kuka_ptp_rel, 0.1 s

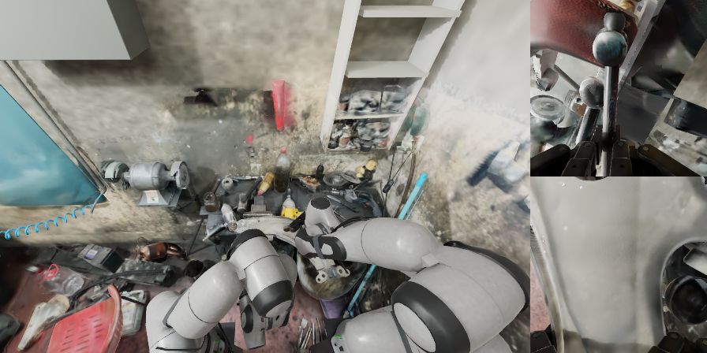R joints 11 -11 10 -159 4 144 -23, 337 -172 125, -7 -2 -100, 65 -76 -3, 85. L joints -62 46 -7 -153 101 90 -132, 327 162 16, 97 22 -14, -3 -42 -91, 14. Camera -57 32 1088, 67 0 -74, -3 -100 -2

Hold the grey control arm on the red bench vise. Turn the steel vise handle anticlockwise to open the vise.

R: GRIP(82.0)
L: PTP_REL {A1 0.38, A2 0.64, A3 -0.30, A4 0.74, A5 0.83, A6 0.19, A7 -3.99}
L: GRIP(0.2)
